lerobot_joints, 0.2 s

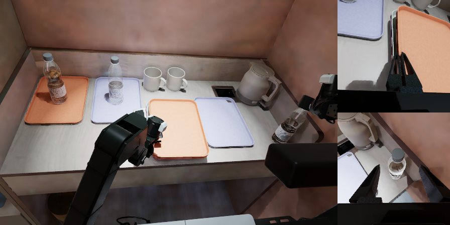R joints -11 94 -63 9 -22 15, 364 -454 258, 66 -48 -57, -59 -81 0, 69. L joints -37 127 -42 -52 20 -35, 434 105 63, 87 -14 -48, 1 -96 29, 2. Camera -123 189 719, 68 -18 -71, -11 -98 14
{"right_j1.pos": -10.7, "right_j2.pos": 94.5, "right_j3.pos": -62.8, "right_j4.pos": 9.3, "right_j5.pos": -22.0, "right_j6.pos": 15.2, "right_grip.pos": 69, "left_j1.pos": -37.4, "left_j2.pos": 126.9, "left_j3.pos": -42.5, "left_j4.pos": -52.0, "left_j5.pos": 20.4, "left_j6.pos": -34.8, "left_grip.pos": 2}

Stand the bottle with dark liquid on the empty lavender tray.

{"right_j1.pos": -10.9, "right_j2.pos": 94.7, "right_j3.pos": -62.7, "right_j4.pos": 9.0, "right_j5.pos": -21.8, "right_j6.pos": 15.1, "right_grip.pos": 69, "left_j1.pos": -37.4, "left_j2.pos": 126.9, "left_j3.pos": -42.5, "left_j4.pos": -52.0, "left_j5.pos": 20.4, "left_j6.pos": -34.8, "left_grip.pos": 0}
